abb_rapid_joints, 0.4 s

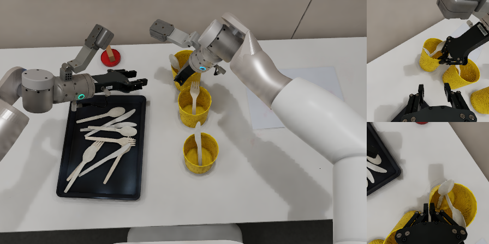R joints 79 12 -86 -55 51 54 32, 593 -8 104, 23 34 -91, 85 -52 2, 4. L joints -55 50 62 -83 -74 37 -20, 558 102 157, 43 -71 -55, -69 -66 31, 42. Camera 149 -10 852, 38 -1 -93, -3 -100 0
T_ROB_R: MoveAbsJ [79.4,12.3,-85.9,-54.6,50.7,53.5,31.6], vmax, fine, tool0;
T_ROB_R: g_MoveTo 3.6;
T_ROB_L: MoveAbsJ [-55.5,50.4,62.1,-83.3,-73.8,36.7,-19.8], vmax, fine, tool0;
T_ROB_L: g_MoveTo 41.6;

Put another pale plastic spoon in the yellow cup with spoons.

T_ROB_R: MoveAbsJ [80.4,12.4,-87.9,-54.6,53.6,52.8,30.6], vmax, fine, tool0;
T_ROB_R: g_MoveTo 21.8;
T_ROB_L: MoveAbsJ [-56.5,54.8,61.6,-90.4,-76.6,50.1,-12.3], vmax, fine, tool0;
T_ROB_L: g_MoveTo 42.7;
